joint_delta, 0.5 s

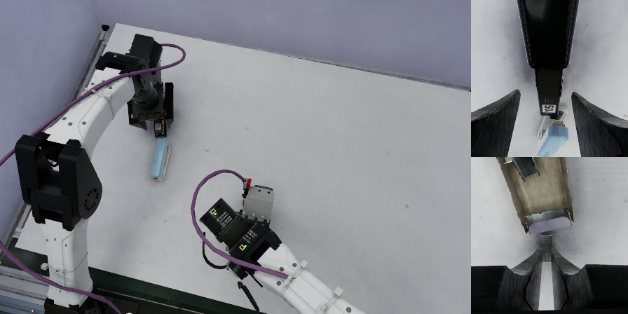R joints 58 111 75 -43 16 56, 218 -3 16, 34 -1 -94, 0 -100 1, 11. L joints -2 135 117 -62 -3 -19, 471 297 33, 19 6 -98, 30 -95 0, 59. Camera 151 14 763, 34 7 -94, 21 -98 0

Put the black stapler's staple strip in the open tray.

R500498503495500500496 L497473617354508500501
